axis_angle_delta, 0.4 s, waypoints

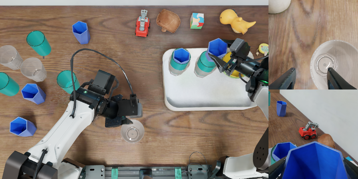R 416 -242 217, 67 72 -17, 74 -62 26, 60. L 196 60 121, -8 -61 -79, -99 0 10, 38. Camera 35 51 906, 32 -1 -95, -1 -100 1

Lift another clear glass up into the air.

right position: 0.1 0.4 -1.8; rotation: -0.82 -0.42 0.40 1.3; gripper: 5.0
left position: -0.5 -1.2 -3.3; rotation: 0.82 0.36 0.44 0.7; gripper: 3.8
